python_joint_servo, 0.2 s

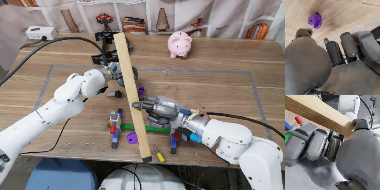R joints -67 -21 1 -142 52 -63 9, 395 31 284, -12 98 18, -62 -21 75, 27, tips -37 -147 233, -36 -183 234, -9 -140 134, 11 -142 126, 27 -153 114. L joints 21 43 53 -99 23 20 -21, 612 50 88, -3 -38 -93, 100 -1 -3, 39, tips -42 145 229, -41 192 229, -13 148 138, 9 151 137, 24 157 119. Camera 111 -3 786, 53 2 -85, 3 -100 0
right.servo_j([-1.170, -0.370, 0.017, -2.477, 0.913, -1.097, 0.157])
right.gripper.move(0.027)
right.move_thumb(-0.037, -0.147, 0.233)
right.move_index(-0.036, -0.183, 0.234)
right.move_middle(-0.009, -0.140, 0.134)
right.move_ring(0.011, -0.142, 0.126)
right.move_little(0.027, -0.153, 0.114)
left.servo_j([0.369, 0.758, 0.933, -1.722, 0.407, 0.358, -0.368])
left.gripper.move(0.039)
left.move_thumb(-0.042, 0.145, 0.229)
left.move_index(-0.041, 0.192, 0.229)
left.move_middle(-0.013, 0.148, 0.138)
left.move_ring(0.009, 0.151, 0.137)
left.move_little(0.024, 0.157, 0.119)

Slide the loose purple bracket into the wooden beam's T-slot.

right.servo_j([-1.169, -0.402, 0.011, -2.472, 0.957, -1.070, 0.126])
right.gripper.move(0.000)
left.servo_j([0.335, 0.734, 0.979, -1.683, 0.455, 0.333, -0.384])
left.gripper.move(0.041)
